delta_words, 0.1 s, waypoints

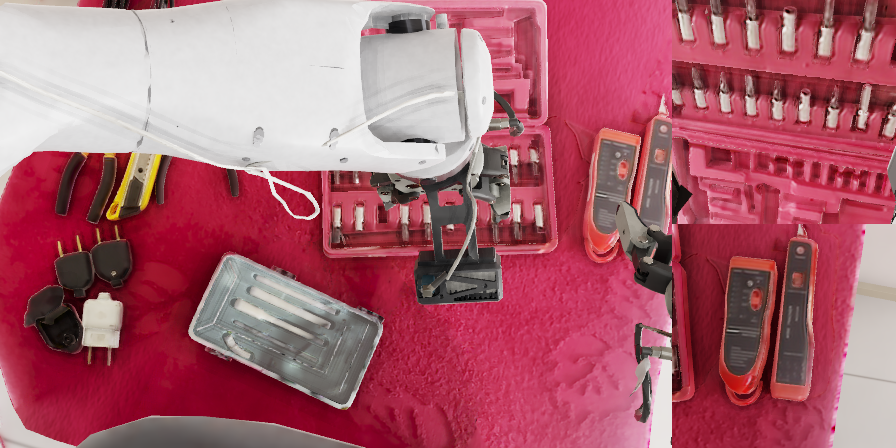R 301 793 174, 9 59 81, 99 0 -11, 121. L 99 864 206, 20 98 -7, -98 20 -4, 90. Camera 956, 0 98 20, 100 0 0

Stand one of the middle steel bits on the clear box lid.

L right 22 down 24 away 21 tipaway 4 tipright 1 close 67
